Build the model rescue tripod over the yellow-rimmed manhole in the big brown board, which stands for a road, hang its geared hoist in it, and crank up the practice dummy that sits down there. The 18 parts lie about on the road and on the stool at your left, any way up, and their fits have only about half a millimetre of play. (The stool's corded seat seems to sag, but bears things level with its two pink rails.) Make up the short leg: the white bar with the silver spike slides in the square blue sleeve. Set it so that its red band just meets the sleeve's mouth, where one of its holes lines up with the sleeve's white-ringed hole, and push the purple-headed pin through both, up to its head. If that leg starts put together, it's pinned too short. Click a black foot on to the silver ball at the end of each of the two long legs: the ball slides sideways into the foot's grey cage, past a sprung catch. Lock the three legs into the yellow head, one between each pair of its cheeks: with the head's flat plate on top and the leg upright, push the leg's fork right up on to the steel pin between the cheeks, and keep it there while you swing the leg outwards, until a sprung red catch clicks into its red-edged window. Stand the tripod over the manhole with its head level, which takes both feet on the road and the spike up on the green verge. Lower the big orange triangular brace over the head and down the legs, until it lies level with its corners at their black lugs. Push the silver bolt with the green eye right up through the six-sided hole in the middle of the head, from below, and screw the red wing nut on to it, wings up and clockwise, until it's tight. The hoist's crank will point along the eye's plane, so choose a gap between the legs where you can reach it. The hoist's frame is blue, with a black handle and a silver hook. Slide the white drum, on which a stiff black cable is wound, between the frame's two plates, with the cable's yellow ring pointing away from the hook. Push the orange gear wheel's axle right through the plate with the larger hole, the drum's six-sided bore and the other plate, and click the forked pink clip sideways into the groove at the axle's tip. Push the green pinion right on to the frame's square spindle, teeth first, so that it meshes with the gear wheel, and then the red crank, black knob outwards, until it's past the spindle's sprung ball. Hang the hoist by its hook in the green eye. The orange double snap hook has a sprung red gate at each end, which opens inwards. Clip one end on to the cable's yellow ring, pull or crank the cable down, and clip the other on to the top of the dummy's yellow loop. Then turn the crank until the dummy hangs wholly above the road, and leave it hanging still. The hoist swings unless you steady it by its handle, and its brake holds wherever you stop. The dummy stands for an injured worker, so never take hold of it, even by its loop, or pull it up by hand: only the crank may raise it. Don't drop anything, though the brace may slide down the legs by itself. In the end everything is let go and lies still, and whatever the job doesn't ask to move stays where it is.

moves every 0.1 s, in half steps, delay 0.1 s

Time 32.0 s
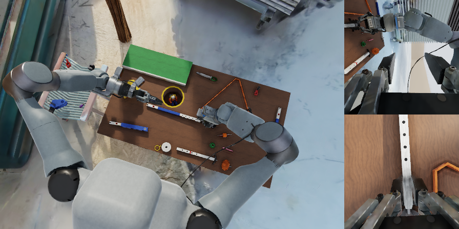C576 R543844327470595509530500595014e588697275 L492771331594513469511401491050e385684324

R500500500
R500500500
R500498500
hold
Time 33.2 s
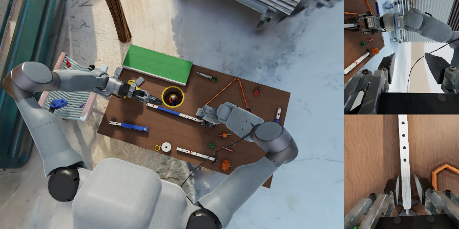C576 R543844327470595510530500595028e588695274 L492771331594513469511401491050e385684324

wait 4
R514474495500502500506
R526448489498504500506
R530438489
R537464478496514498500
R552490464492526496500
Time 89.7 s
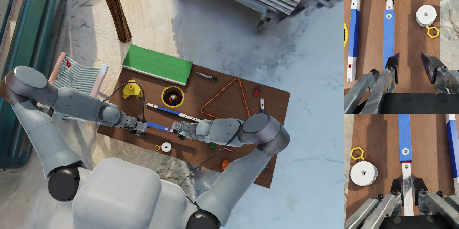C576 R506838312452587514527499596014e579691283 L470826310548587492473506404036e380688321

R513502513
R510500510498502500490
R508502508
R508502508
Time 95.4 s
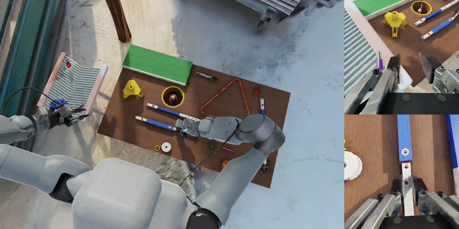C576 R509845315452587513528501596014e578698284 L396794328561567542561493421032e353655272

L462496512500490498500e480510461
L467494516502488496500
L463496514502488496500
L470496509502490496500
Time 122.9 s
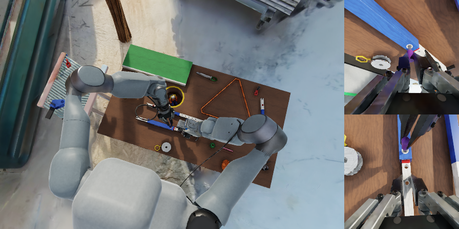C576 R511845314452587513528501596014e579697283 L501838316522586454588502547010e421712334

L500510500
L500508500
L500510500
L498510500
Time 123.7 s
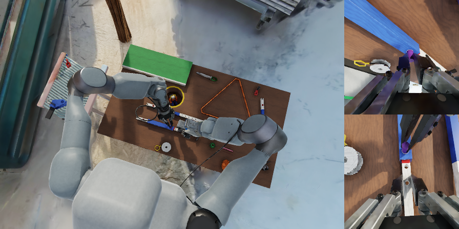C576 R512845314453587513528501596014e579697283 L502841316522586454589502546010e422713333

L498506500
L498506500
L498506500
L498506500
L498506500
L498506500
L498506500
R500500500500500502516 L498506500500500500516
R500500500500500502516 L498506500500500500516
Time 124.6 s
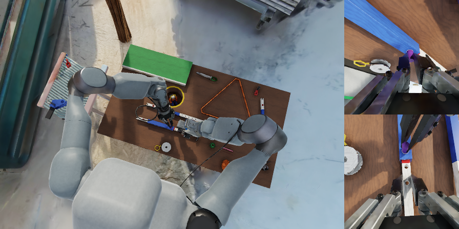C576 R511845314452587513528501596015e579697283 L502841316522586454589502546011e422714333

R500500500500500500514 L498504500500500500513
R502502498500500500505
L502500504
L502500504
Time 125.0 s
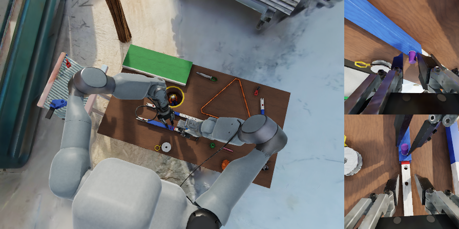C576 R511845314452586513528501596028e580695283 L501841316522586454589502546024e421713333

L502500502
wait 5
R518462499500500498491 L491460520500496500522
R536424498500500498491 L482420537500494498522
R541438526506502498493 L480428541502484498515
R536478548510502496500 L483460525500478496500
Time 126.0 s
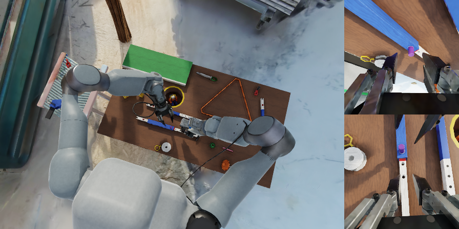C576 R517835316453587515529499596021e583690280 L498831323526586456585501552045e415708333

R534498555510502496500 L478480507498478498500
R539500564510502494500e510510494 L479482513500476498500
R537500566510502494500e510514494 L481480513500474496500
R535500566510504496500 L478482511498476498500
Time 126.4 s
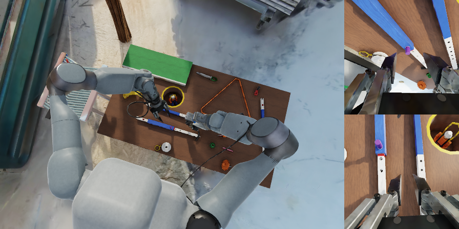C576 R524835328456587522530491595020e584689279 L494828326535586462575499566045e404704332

R535502564510504496500 L478482511498476498500
R537502566512502495500 L481482513500476496500
R533502565512502495500 L479484513500476498500
R535502566510502496500 L480486511500476498500
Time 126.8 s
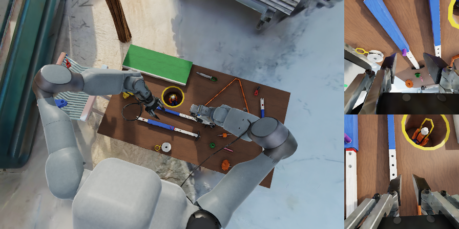C576 R533836341460587530532483593020e583692279 L489825330543585470560498580045e391703328

R533500567510502496500 L481486513500474496500e445504476
R535500566512502493500 L479488513498476496500e447506474
R535500564512502493500e500522502 L482488511498476496500
R533502567510502496500e500526502 L483488513500474498500
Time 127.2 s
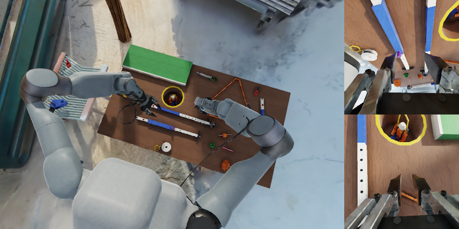C576 R538836353464586536532475592020e582694280 L485824333549584477547497588045e383703324

R535500566510504496500 L480490511498476498500
R537500566512502495500 L482488511498476496500
R533500569512502495500 L481488515500474496500
R535502566510502494500 L480490511500476498500
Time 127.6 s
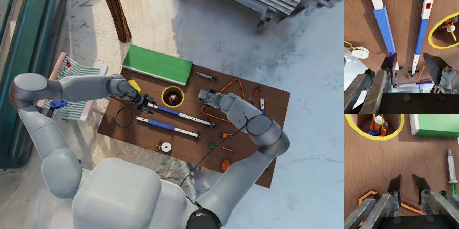C576 R546837365467584543533468589020e581699282 L480822337553584487529496596045e375703319

R533500567510502494500 L482490511500476496500
R535500566512502495500 L483490513498476496500
R535500564510502496500 L478494511498476498500
R537502564510504496500 L481492513500476498500e465510470
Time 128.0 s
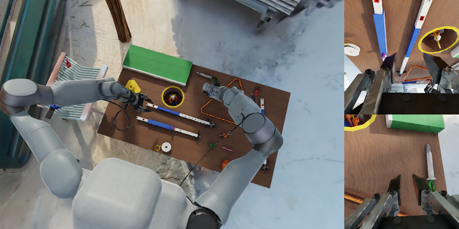C576 R553837378471582549533461586020e578705284 L476821341556583497511496599045e367703313

R535498570512504495500 L480492511500474496500e465512468
R535500566510502496500 L482492511498476496500
R520498539506502496500 L479492515498472496500
R507496518 L473492523500466496500
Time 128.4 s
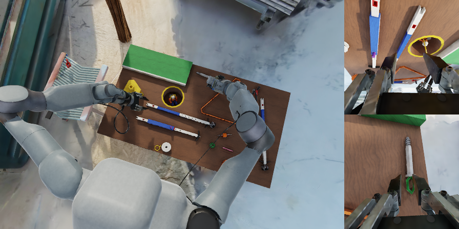C576 R560837389475580555533454582020e575710286 L470820347557581511488495599045e360704307

R496498502 L469496519500464496500
R494500500 L471496517500464494500
R494500500 L471496519498464494500
R494500500 L469496519498462496500
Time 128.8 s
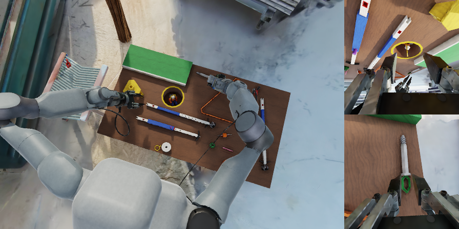C576 R560837389475580555533454582020e575711286 L464819351555580524465496594045e356705301

R494500500 L471496521500462496500
R494500500 L471498517500464496500e483514475
L473500521500464494500e485516479
L471500521500464494500
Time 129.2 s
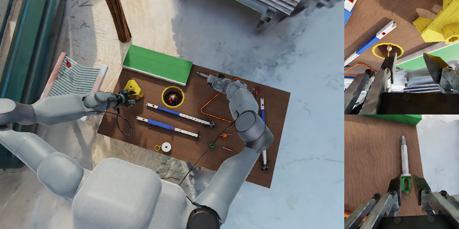C576 R559837389475580555533454582020e574711286 L456819357548579539440496580045e353707297

L471502521500464496500
L471504521500464496500
L477506521500468494500
L483506517500474494500
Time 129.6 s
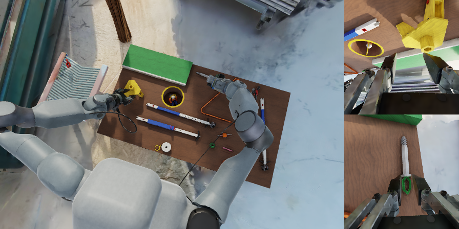C576 R559837389475580555533454582020e574710286 L449820363537577552420498560045e352709296

L487504515500478496500
Re492494506 L494502508500488498500
Re492494506 L496502506500490498500
L494502508500488498500
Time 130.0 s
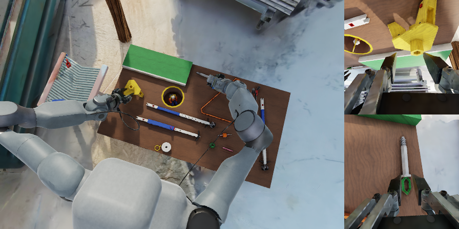C576 R559837389475580555534454582020e574710287 L446821365533577555415499552045e353710296

L496502506500488498500
L496500506500490498500
L498500506500492498500e500510496
L498500506500492496500e500512496
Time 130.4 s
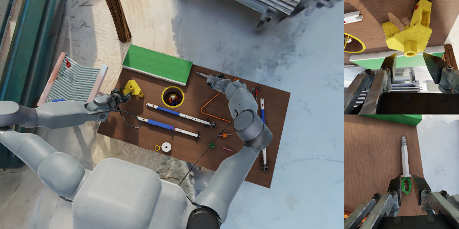C576 R559837389475580555533454582020e573710287 L444821367529576558411499546045e353711297

L496502504500492498500
L494502506500492498500
L502500504
L504500502
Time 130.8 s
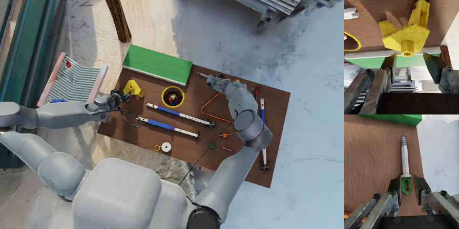C576 R559837389475580555533454582020e573710287 L443822367527576559409500542045e353712297

hold
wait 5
R500502502502500502500 L502502504
R498506504 L504504506498502500500
R500510506 L504506508
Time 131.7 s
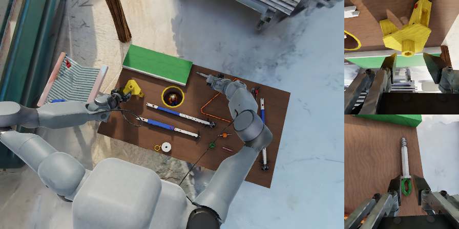C576 R559838389474579555534454582020e573711287 L444822368528576558409501542045e354712297

R498506508502500502500 L502506508
R492504508 L504506508
R496506508504500502500 L504506508
R494506508 L504506506
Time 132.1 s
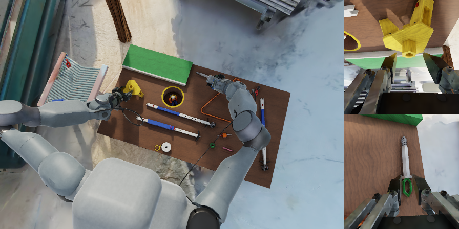C576 R558839390473578556534453581020e573713287 L445824369528577558409501542045e355713298

R496506506 L502506506500502500500
R494506508 L502506506
R494506510 L500508508
R494508508502500500500 L504508506
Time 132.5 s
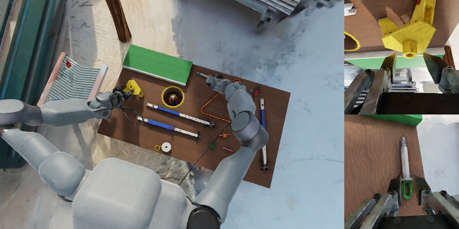C576 R558841391473578557534453581020e572715287 L446825370528577558410501543045e356714299

R496506508 L502508506
R496506508 L502508506
R496506508 L502508506
R496506508 L502508506
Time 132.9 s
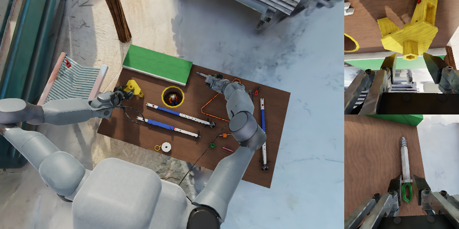C576 R557842393473577557534452581020e570717288 L446826372528577558410501543045e357715301

R496506508 L502508506
R496506508 L502508506
R494508508 L502508506
R494508508 L502508506
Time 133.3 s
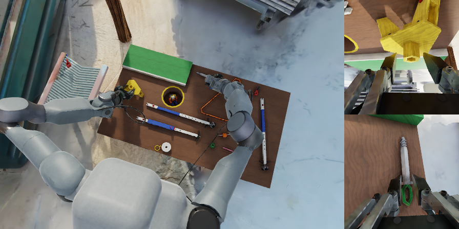C576 R557844394473577557534452581020e569720288 L447828373528577558410501543045e358716302

R496506508 L500508506
R498504508 L502508506
R496506508 L502508506
R494508508 L502508506
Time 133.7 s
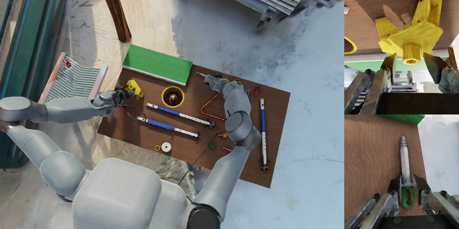C576 R557845395474577557534452581020e567722288 L448829374528577558410501543045e359716303

R494508508 L502508506
R498502506500502502480 L500504504500500500460
R498500502500500500480 L500500500500500498460
R500500500500500500488 L500500500500500500466
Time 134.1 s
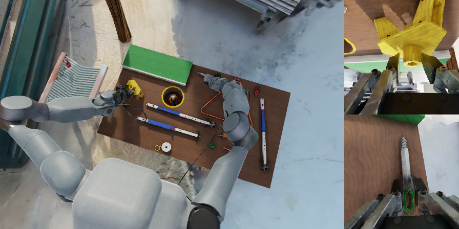C576 R556846396473577558535452581013e566724288 L448830374529576558410501543026e360717304

R500500500500500500488 L498500500500500500475
R500500502500500500488 L498500500498500500475
L498500500498500500475
hold
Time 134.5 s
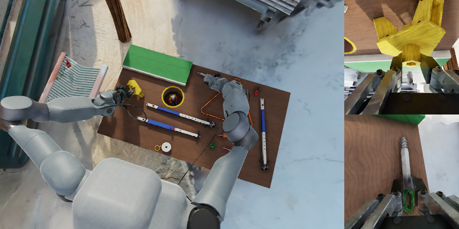C576 R556846396473577557534452581013e566723288 L448830375529577557410502543026e359717303

hold
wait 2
R496464498 L506464502498500496490
R494428498 L514428505496498490490
R484416495496492506490 L537434518495496480490
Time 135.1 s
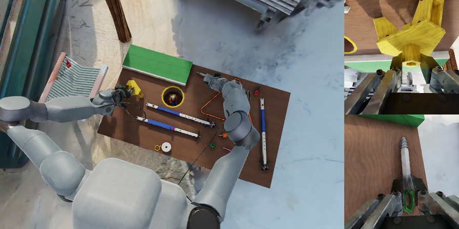C576 R555839396473577558535452581013e568719288 L448825375530578555409505542026e358715302

R467430485492486510490 L553466520493496472490
R469456483494490508490 L539490516493496478490
R467450487494490510490 L531492521491494480490
R461444482493486512490 L541492520489494476490
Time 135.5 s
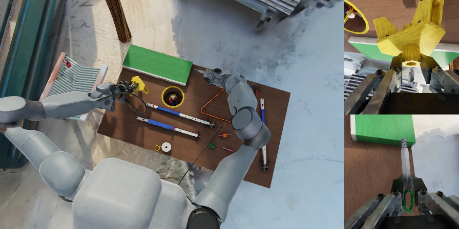C576 R549829393463578551531459586013e572708288 L456820377541575551410523538026e358715302

R472450491496490510490 L535492520493496480490e506518502
R472448491496490510490 L533494521493494480490e506522502
R465448480492486510490 L539494518489494474490
R471450489494490508490 L535492516493496480490
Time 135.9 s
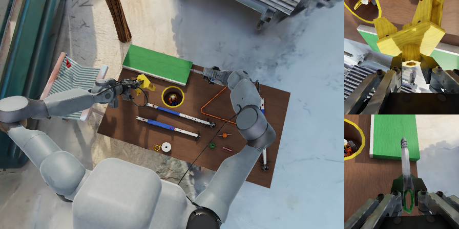C576 R542818389453577543526465590013e574703287 L465819380552571547415540533026e359718303

R488472499498496504490 L535492522491494478490
R498494498 L549492522487492471490
L553490528487492469490
L549492528487492469490
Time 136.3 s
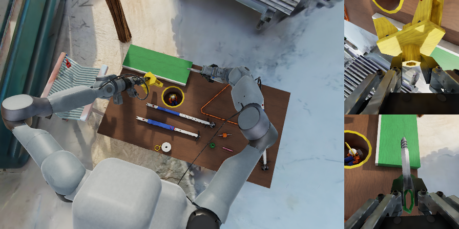C576 R541815389451577542524466591013e574700287 L473817384563564544423559524026e363721305

L551492528487492469490
L549494528487492469490
L549494526487492469490e526544507
L549494526487492469490e528546505
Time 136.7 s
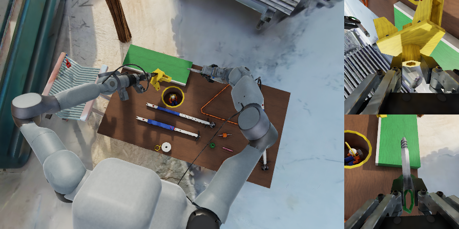C576 R541815389451577542525466591013e574700287 L484815389574553541438577514026e368727308

L551492526485492469490
L551492526485492469490
L549492528487492469490
L549496526487492469490
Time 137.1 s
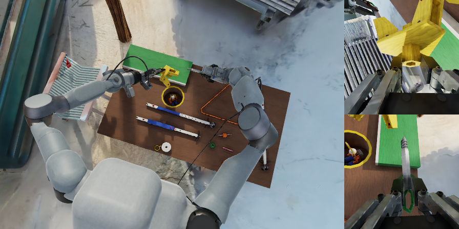C576 R541815389451577542525466591013e574700287 L495813393583539540457590501026e375735310

L527500517491494482490
L523500515493496484490
L529494517491494480490
L535496514491494480490
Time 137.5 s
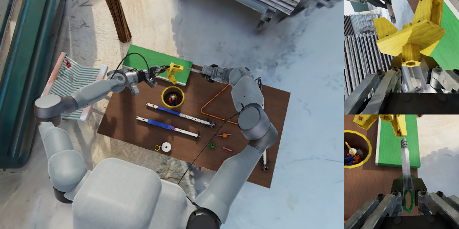C576 R541815389451577542525466591013e574700287 L501812397586529542471596493026e380741311

L520498509496498490490
L514498509498498492490e516522495
Re508506496 L516496509496498490490e518524493
Re508506496 L520496505495498488490
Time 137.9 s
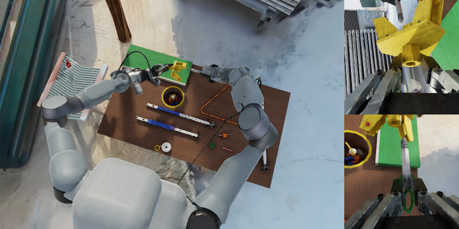C576 R541815389451576542524466591013e574700287 L505811398588524542479597490026e385745311

L514498507496498490490
L510498508498498492490
L510498506498498494490
L512498503498498494490
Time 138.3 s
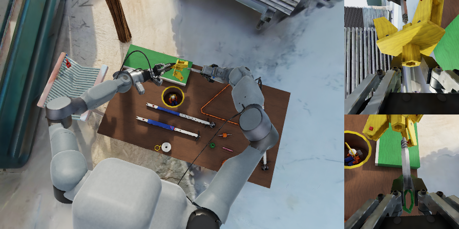C576 R541815389451576542525466591013e575701287 L507811400588520543484598487026e388748311

L512496503498498494490
L510498504
L506498502
L504498500
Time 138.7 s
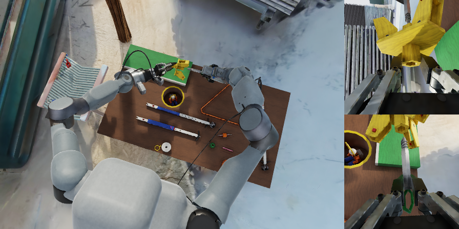C576 R541815389451576542525466591013e575701287 L508811400588518543487598486026e389749311

L504498500
L504498500
L504498500
L504496498
L504496498
L504498498
L504498500
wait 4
R496502498504500502490
R492502498510502504490
R488502497508502504490
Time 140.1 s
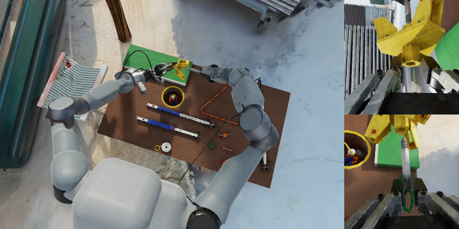C576 R540815390451574546526462589013e576701286 L509811400588518543487598486026e389749311

R486502495
R486498501504500502490
R492496502
R494498498
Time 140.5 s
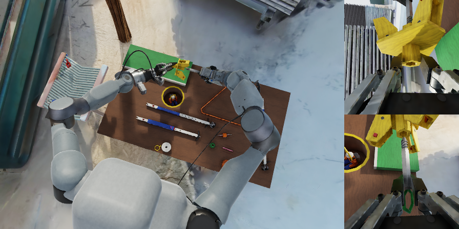C576 R537815389450573547526461588013e577701285 L509811400588518543487598486026e389749311

hold
R502496502
R504498502
R504498502
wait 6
R502498502
R502496502
hold
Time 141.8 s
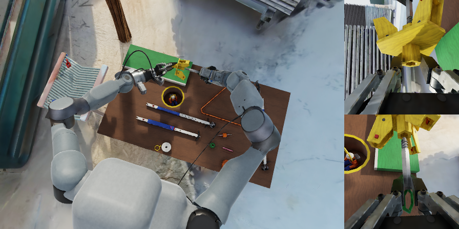C576 R538815389450573547526461588013e577701285 L509811400588518543487598486026e389749311

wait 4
R494500502
R490500502
R486500505
R482498505
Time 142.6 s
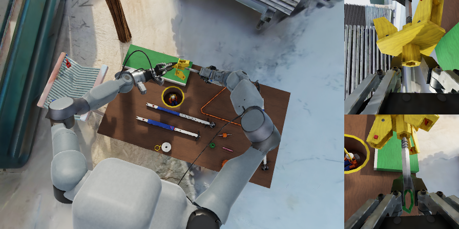C576 R537815390450573547526461588013e576700286 L509811400588518543487598486026e389749311

R480498505
R480498503
R480498503
R480498503
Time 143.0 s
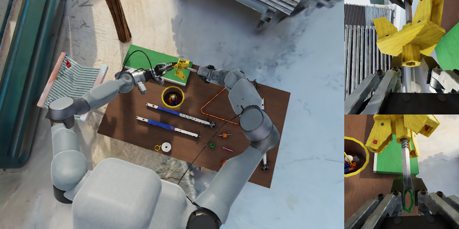C576 R535815390450573547526461588013e575700286 L509811400588518543487598486026e389749311

R480498503
R478498503
R478498503
R480498503
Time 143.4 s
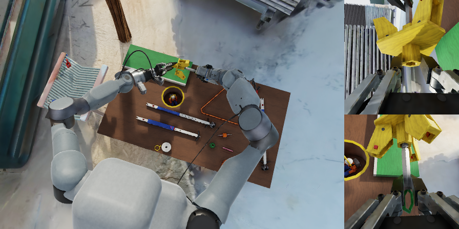C576 R532814391450573547526461588013e575700287 L509811400588518543487598486026e389749311

R478498503
R480498503
R480498503500498500490
R480498503
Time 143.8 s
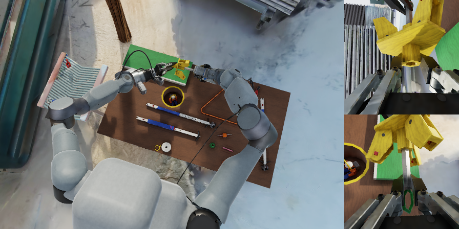C576 R530814392450573547526461588013e573700288 L509811400588518543487598486026e389749311

R480498505
R482498505
R482498505
R482498505
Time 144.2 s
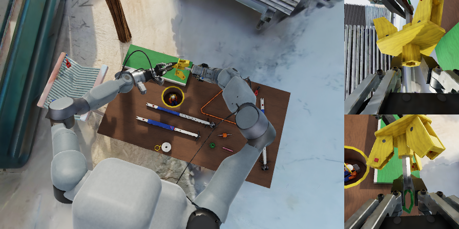C576 R527814392450573547526461588013e572700288 L509811400588518543487598486026e389749311

R480498503e502506498
R480498503e502508498
R480498503
R484500503
